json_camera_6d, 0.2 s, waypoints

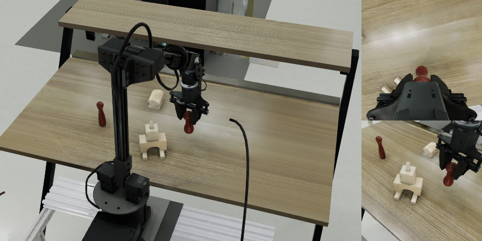R 19 -10 1174, 1 76 65, 87 32 -38, 27. Camera 839, 0 -76 -65
{"arm": {"position": [0.019, -0.010, 1.174], "rotation": [0.500, -0.566, 0.655, 0.866, 0.321, -0.383], "gripper": 0.027}}

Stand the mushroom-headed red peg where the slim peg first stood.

{"arm": {"position": [0.053, 0.010, 1.157], "rotation": [0.600, -0.523, 0.605, 0.800, 0.388, -0.458], "gripper": 0.014}}
